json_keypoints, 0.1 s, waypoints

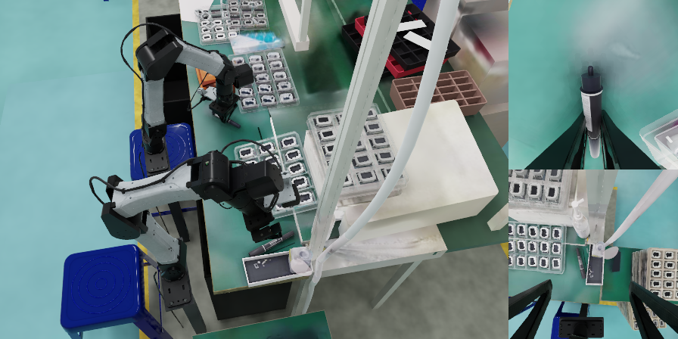R 275 -271 317, 50 -1 -87, 0 -100 1, 98. L 266 301 15, -5 -2 -100, 76 65 -5, 19. Camera 124 -696 1204, 13 53 -84, 97 -25 0
{"right": {"points": [215.2, -269.8, 421.4, 274.8, -212.0, 316.5, 274.7, -330.2, 317.9]}, "left": {"points": [272.1, 303.4, 134.7, 280.8, 314.2, 13.9, 251.4, 288.8, 15.8]}}

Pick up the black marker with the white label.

{"right": {"points": [215.2, -269.8, 421.4, 274.9, -212.0, 316.6, 274.8, -330.2, 317.9]}, "left": {"points": [273.3, 303.3, 141.3, 276.7, 308.4, 21.0, 261.5, 295.4, 21.7]}}
